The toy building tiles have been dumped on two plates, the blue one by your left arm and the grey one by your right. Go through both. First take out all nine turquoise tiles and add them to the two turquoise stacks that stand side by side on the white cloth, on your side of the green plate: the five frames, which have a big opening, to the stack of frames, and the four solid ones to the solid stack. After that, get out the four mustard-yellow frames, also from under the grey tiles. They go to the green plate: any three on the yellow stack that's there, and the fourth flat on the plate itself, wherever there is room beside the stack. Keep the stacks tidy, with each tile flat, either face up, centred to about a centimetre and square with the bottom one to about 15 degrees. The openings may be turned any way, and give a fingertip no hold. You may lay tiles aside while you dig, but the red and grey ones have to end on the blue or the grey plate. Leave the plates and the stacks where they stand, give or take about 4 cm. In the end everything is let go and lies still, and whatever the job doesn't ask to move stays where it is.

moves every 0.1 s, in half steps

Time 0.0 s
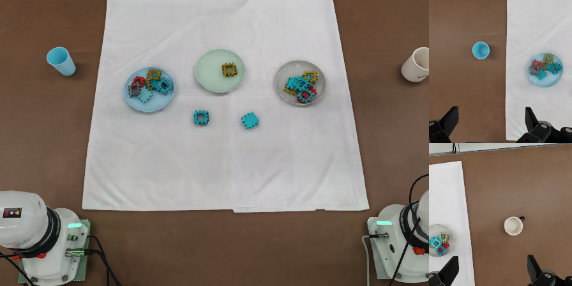C570 R657626419506599511600495492089e640589297 L378638401498600498600502500088e376585285

R486508496500498500483 L510510498500502500483
R474516492498496500483 L522518494500502500483
R436550481498492500484 L550554489500506500484
R404578471496490500500 L578586483502508500500
R383606460496488500500 L598616475502510498500
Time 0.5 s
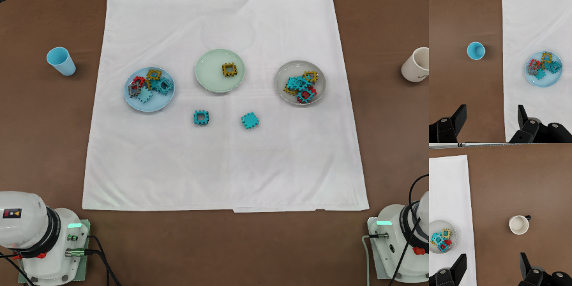C570 R648633418505599509600496497072e639589296 L384646402498600497600502496071e376585285

R373620446496488500500 L606632465502508498500
R377630440498488500500 L607638457502508498500
R381634436498490500500 L603640455504506498500
R385640436500490500500 L601642455504506496500
R387644438500490500500 L599646457504506496500
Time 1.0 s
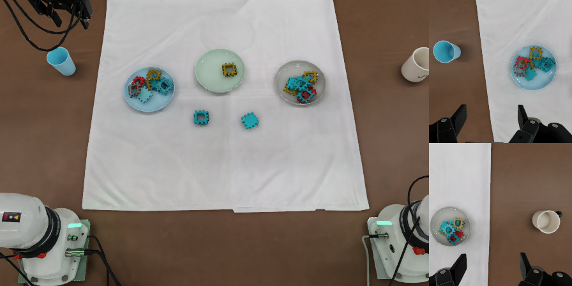C570 R624659412503600505600496507072e636587290 L404674398498600498599502489071e379585284

R385650440500490502500 L597652457504506496500
R385654442498490502500 L599660463502506496500
R383660444498490504500 L602672467502506496500
R381666450498490504500 L604680473500506496500
R379676456496490504500 L604690477500508498500
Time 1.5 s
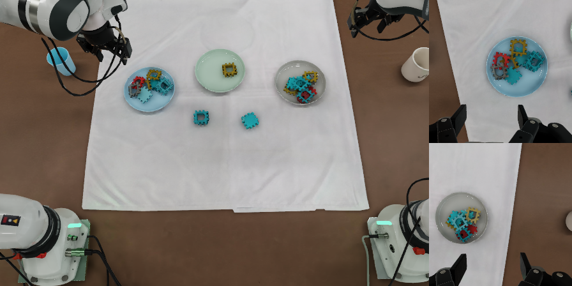C570 R602690402503600503599496517072e632588291 L422705391500600499598500483071e382587291

R377686460496490506500 L600696479500508500500
R374696464494492506500 L578666487502506502500
R374704468494492506500 L560634493
R398672477496494504500 L534576502
R422638485498496502500 L514530508
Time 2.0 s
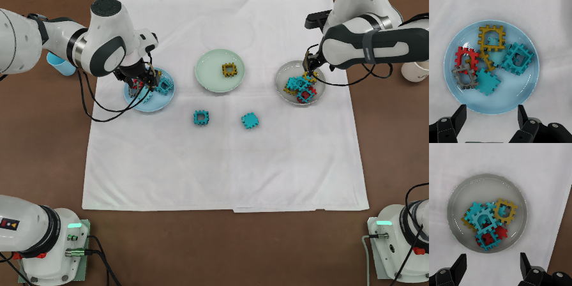C570 R581723394500600500597500524072e626593305 L435733387501600498598498479071e387594307

R458578497 L502498514
R482530508 L500484516506502504500
R496496514 L498484514506502504500
R498482518 L496486510504500504500
R500482516 L496488506
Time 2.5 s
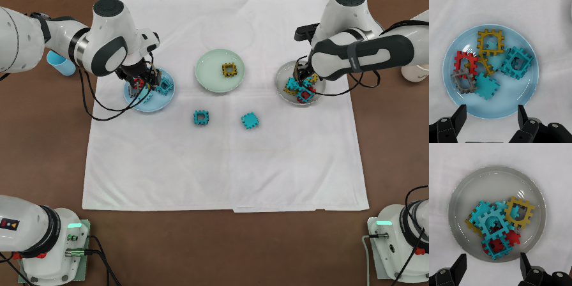C570 R576735393499600499597501525072e622596312 L436734388501600499598499479071e387594309

R500486512 L496490502
R502488508 L496494498
R502492502 L496496496
R502494498 L498498494
R502496496 L498500496
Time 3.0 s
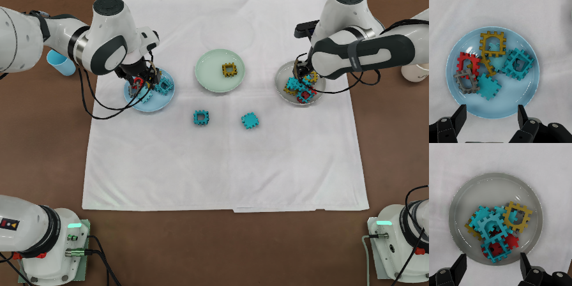C570 R575733395500600501597500524072e622596312 L436733389500600500598500479071e387594308

R502498496 L500500496
R502498494
R502500494
R504500494
R504500496
R504500496
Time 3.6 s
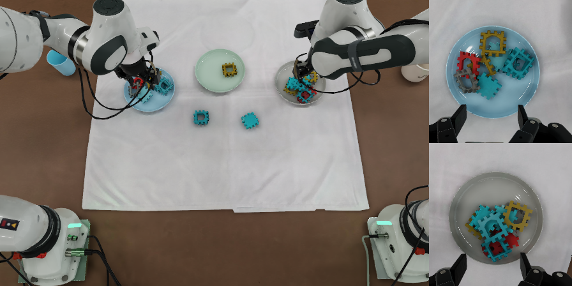C570 R575733394500600500597500524072e622596312 L436733389500600499598500479071e387594308

hold
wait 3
L504500502502510502500
L510498506504520506500
L526502518506544512500
L542506531508564518500
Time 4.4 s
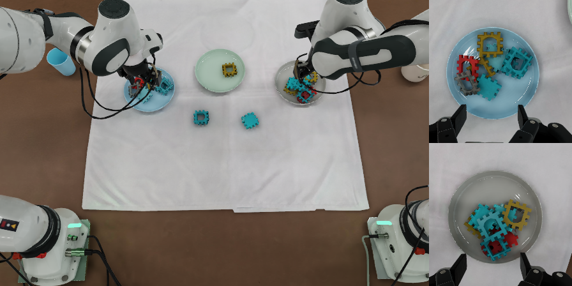C570 R576733394501600500597499524072e623596311 L436732389495600503595505468071e388594308

L555520541508580522500
L563538549504586526500
L565564553500588528500
L565584557496588530500
L553586553494572524500
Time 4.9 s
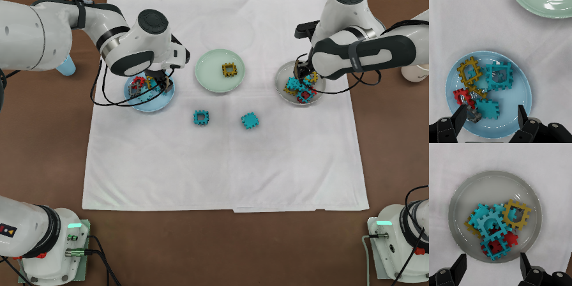C570 R576733394501600500597499524072e623596311 L446736394481597514564523427071e394599314

L541580547494556520500
L521568540494534512500
L508558534496520506500
L500550530496512504500
L496546526496510502500
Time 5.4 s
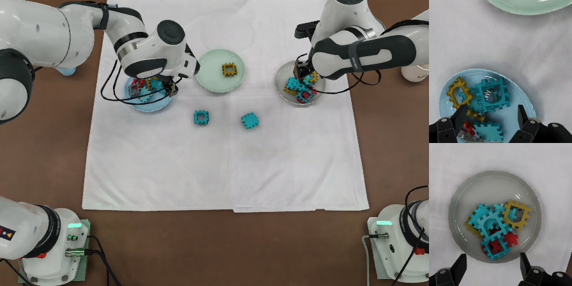C570 R576733394501600500597499524072e623596311 L448746397477596515550525417071e399606322

L500542522496508500500
L504542520498508500500
L506540520498508498500
L508538518498508498500
L508532518498506498500
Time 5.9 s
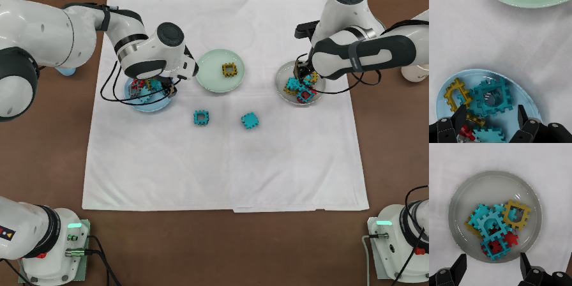C570 R576733394501600500597499524072e623596311 L447749398476596515549525417071e399608324

L508528516498506498500
L510524516498506498500
L510522516498506498500
L510522516498506498500
L510524516498506498500
L508522512498506498460
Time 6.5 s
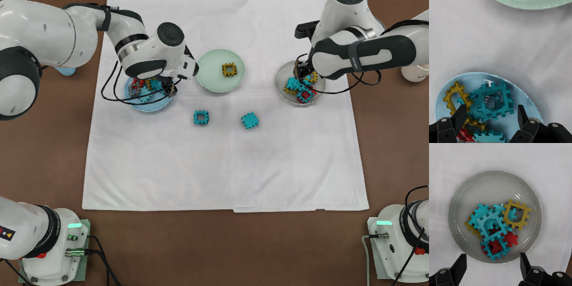C570 R576733394501600500597499524072e623596311 L448750399477596515549525416070e400609324

L506516508498506500460
L504504504500504500460
L502492502500502500476
L498488492498500500487
L496488482
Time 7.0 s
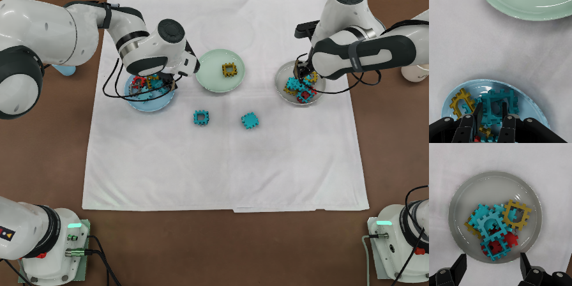C570 R576733394500600500597499524072e623596311 L449749402478596516547525415029e400610325

L496474482
L496456484
L512448468494508498500
L527442448488518498500
L567440401476542492500
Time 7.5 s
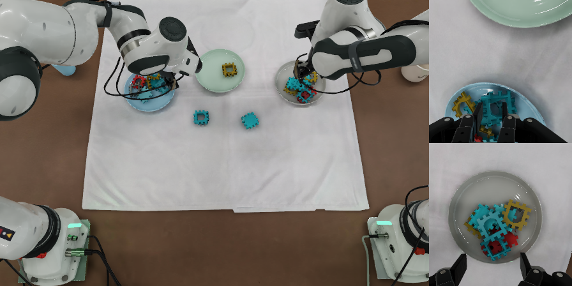C570 R576733394500600500597499524072e623596311 L453746401480597517540524411029e400609324

L598442361466564486500
L618454334464578481500
L621464322466586478500
L592480351474570482500
L562494383480552484500
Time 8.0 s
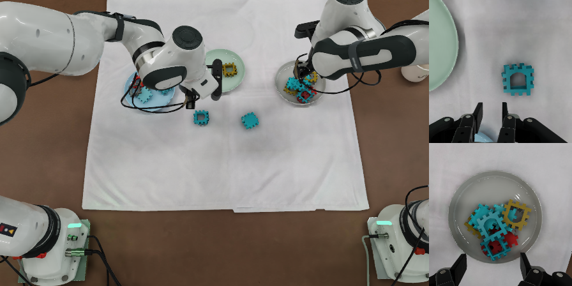C570 R576733394500600500597499524072e623596311 L477741377496600505494505400029e399605321

L523496428486528490500
L501494458490512492500
L490492476492504494500
L490490480492500496500
L492490478492498496500
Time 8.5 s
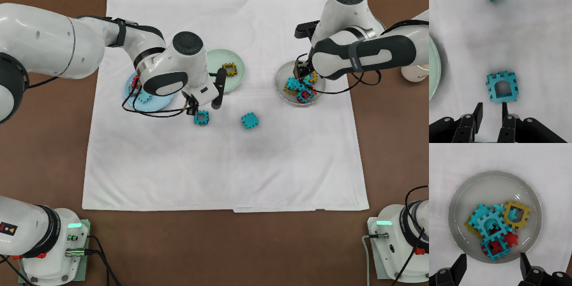C570 R576733394500600500597499524072e623596311 L480742373498600503484502401029e399605320

L494490474492498496500
L494490478494498498500
L492490486
L492490494
L492490498
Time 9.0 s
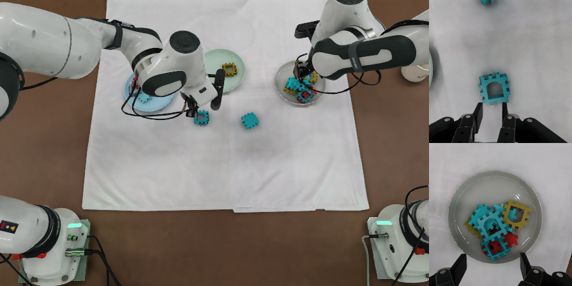C570 R576733394500600500597499524072e623596311 L479741370500600499485499401029e397604320

L494492500
L496496500
hold
hold
L502504502
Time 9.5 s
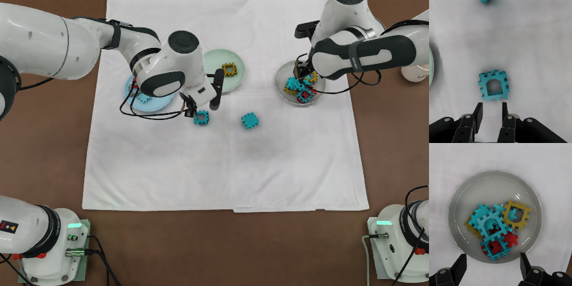C570 R576733394500600500597499524072e623596311 L479740369500600500485500401029e397603319

L502504502
L502502502
L502502502
L502502502
L502502502
L502502502
R496500504496492498493 L486494510502494502540
R494502508494484496493 L468486520504488504540
R490512520486464490493 L419476543508470508540
R484520532480448484500 L375466562512454514531
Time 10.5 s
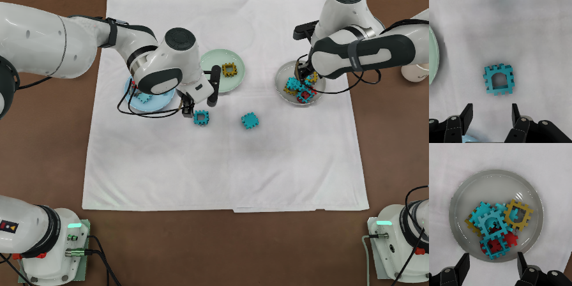C570 R576733394501600499595499531065e622596312 L476740372499600500488500401056e396603319

R475540544474436480500 L341462572516444516519
R469560554470432480500 L325462572518440518506
R471566550474444484500 L325470568520440518500
R477564546478456488500 L327478566522440518500
R488554532486474490500 L329488566526442516500
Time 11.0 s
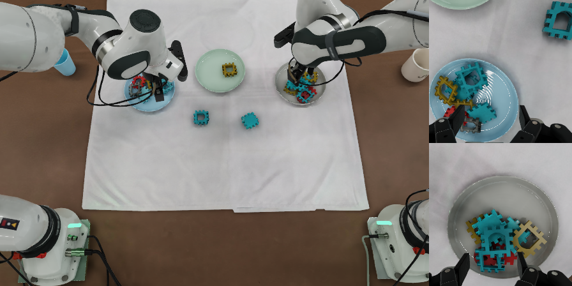C570 R572742399513598487577498564065e617607325 L444736388488599507527510404075e390597313

R498540520492484492500 L331496570528442516500
R502528512496492494500 L365506558524454514500
R506520506496494494500 L399512545520466510500
R506516508498496496500 L446510525516480506500
R504516508 L478506512512490504500
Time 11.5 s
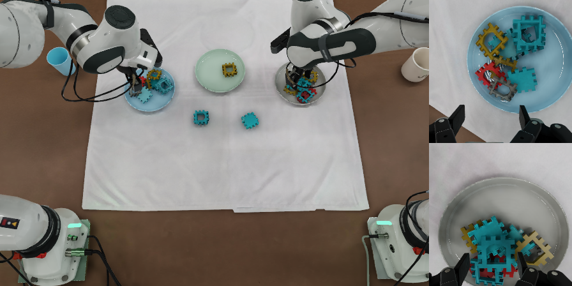C570 R572748399515598485574499567065e615611330 L422737397480597512549520415075e386596312

R504516510 L494504506508496504500
R504518512 L498502504508498504500
R504514514 L498500506508500504500
R504510514 L498500506508500504500
R504506516 L498500504506500504500
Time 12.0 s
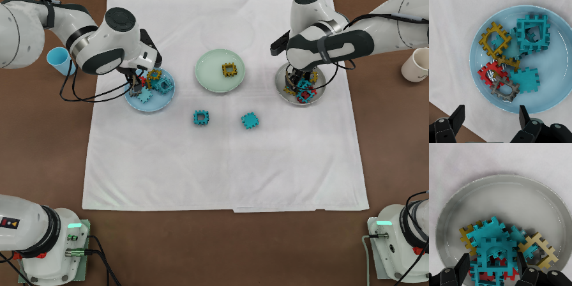C570 R572751399515598484574500567065e615612331 L421737398479597514550523416075e386596312

R504502516
R504502516
R502502516
R502500514502498498465
R500500510500500498465
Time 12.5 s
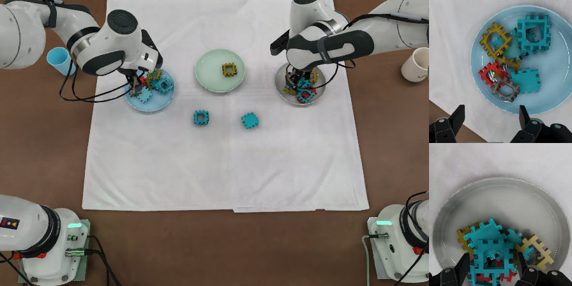C570 R573751400516598485573498568058e615613331 L422737398478596515550524417075e387596312

R500496506500500498465
R500492502498500498480
R502478498498502498480
R502466494498502498480
R504454492
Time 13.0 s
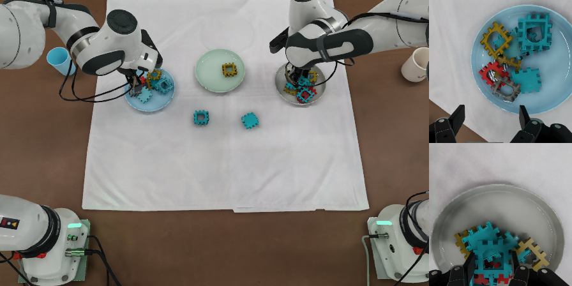C570 R572750402516598486573498568050e614613331 L421737398478596515550524417075e387596312

R504444488
R486442478498504500490
R466444468500508500490
R415450445504520502490
R371454424508534502490
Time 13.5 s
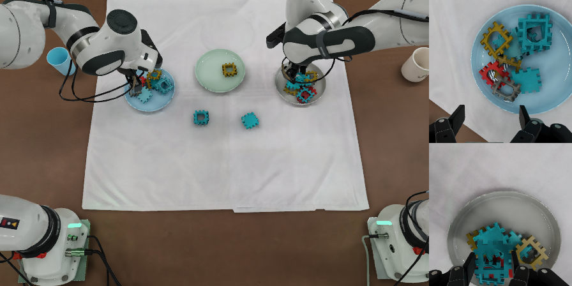C570 R566743401516598488576496565050e613611329 L421737398478596515550524417075e387596312

R337460410508540504490
R319464403510544506490
R317470407510544508490
R323476416510546510490
R325482422508546510490
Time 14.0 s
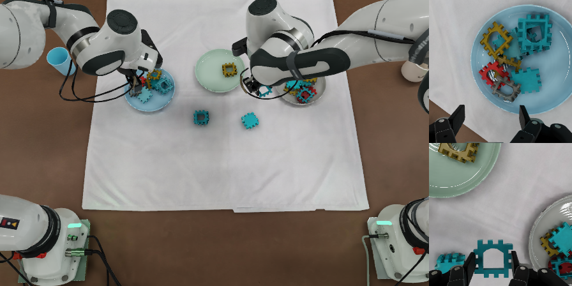C570 R534739386511599494589493546050e603611323 L421737398478596515550524417075e387596312

R323490424508548510490
R319498425506548512490
R315506425506548512490
R315512427504548512490
R315514431504548512490
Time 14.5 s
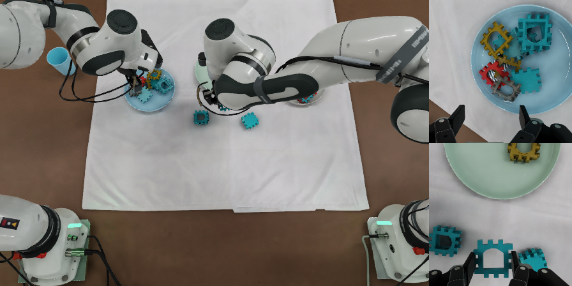C570 R502738372505600499598496520050e591617319 L421737398478596515550525417075e387596312

R349518446504538510490
R381520460502530510490
R430514479498520506490
R464506493498516504490
R484498500496512504490
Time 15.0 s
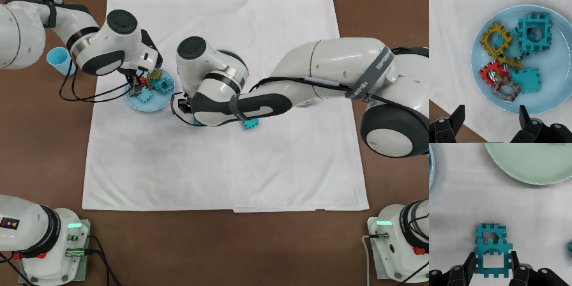C570 R485741367501600501600499508050e582625317 L421737398478596515550525417075e387596312

R490492498496510502490
R490490490496508502490
R490490486496508502490
R492494484496506502490
R498496488
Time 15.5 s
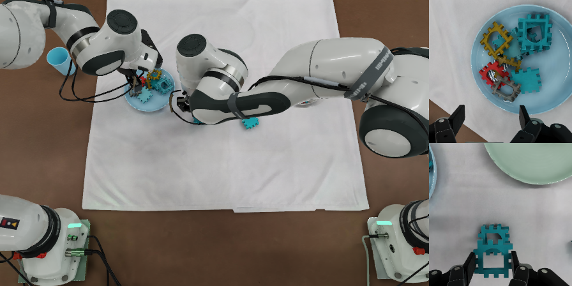C570 R484741367500600500600500505050e581625317 L421737398478596515550525417075e387596312

R502496492
R504496498
R504496500
R506496500
R504496500
R504496498
R504496498
R504496498
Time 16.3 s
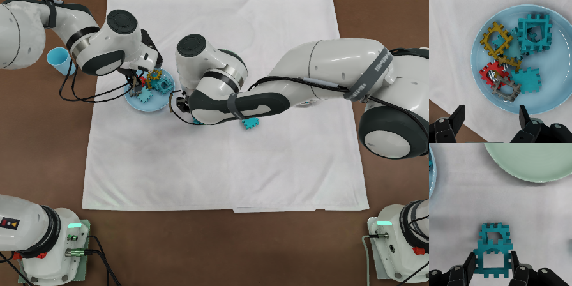C570 R483741366500600500600500504050e581625317 L421737398478596515550525417075e387596312

R504498498
R504498498
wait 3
R500518508
R496534518502498502490
R496548518
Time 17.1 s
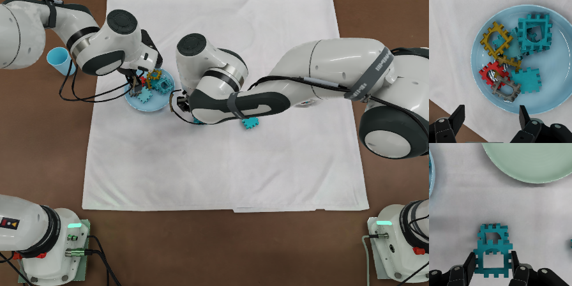C570 R484741367501600500600499503050e581626317 L421737398477596515550525417075e387596312

R492560514
R488560512
R484554512502496506490
R484538512504496506490
R484526512504496506490
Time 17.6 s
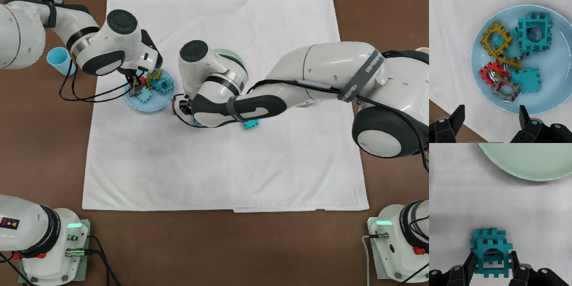C570 R485748367501600499600499503050e580628318 L421737398477596515550525417075e387596312

R484516512504496504490
R486512512504496504490
R486512512504496504490
R486512512504496504490
R488514510
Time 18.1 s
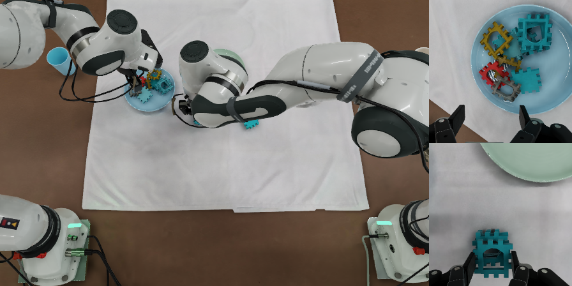C570 R484748368500600500600500503050e580629318 L421737398477596515550525417075e387596312

R490512508
R494510508
R496504508
R496502508502500500520
R496502506502500500520
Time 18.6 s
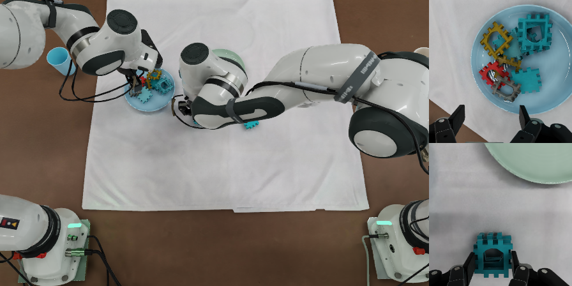C570 R483750368498600501600502504050e579630318 L421737398478596515549525417075e387596312

R498500504500500500520
R500498502500500498513
R500488502
R500478500
R502462500
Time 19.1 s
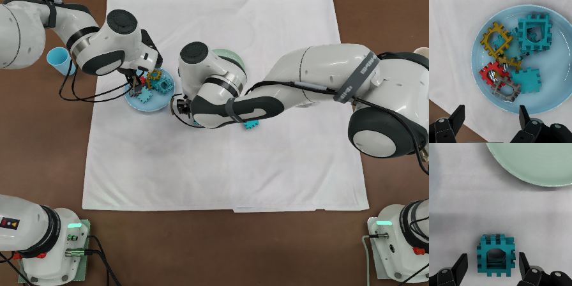C570 R482749369497600501600502504070e579630318 L421737398478596515549525417075e387596312

R506450498
R534450500500494494505
R560450503500490492505
R624456516500478488505
R684460527500468484500
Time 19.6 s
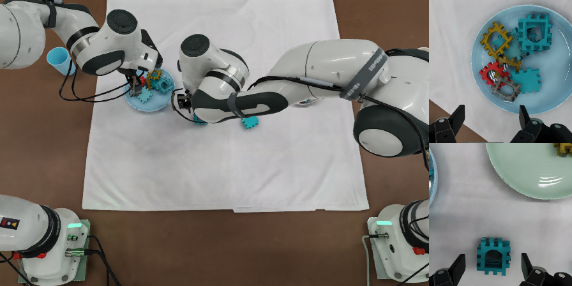C570 R486744373499600503599501512075e582626318 L421737398478596515549525417075e387596312

R730466533498460482500 L516496500
R752466534500456482500 L532494500
R754470528500456484500 L576496501502500502500
R748474517500454484500 L614502500504498502500
R742480511498454484500 L646520498504496502500
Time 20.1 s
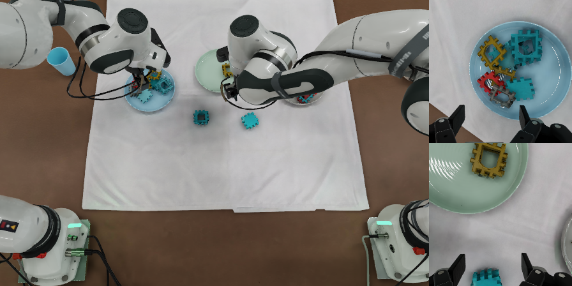C570 R526742385509600504591490539075e598612320 L430734398476596517547527416075e390597313

R738484511498454484500 L662540500504494502500
R734490513498454484500 L634554504504494500500
R732494515498454484500 L602560509502494500500
R688498507498464488500 L556552513500492498500
R646502496498472492500 L524536516500492498500
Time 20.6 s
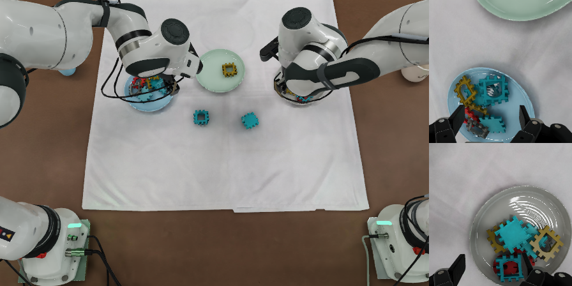C570 R565743394517598507576482563075e611603318 L451740396475595518547528416075e399603318

R584498481498484496500 L508522514500492498500
R544494473498490498500 L502512512502494500500
R520488470 L502508508502494500500
R514486472 L502510504
R514486474 L504512502
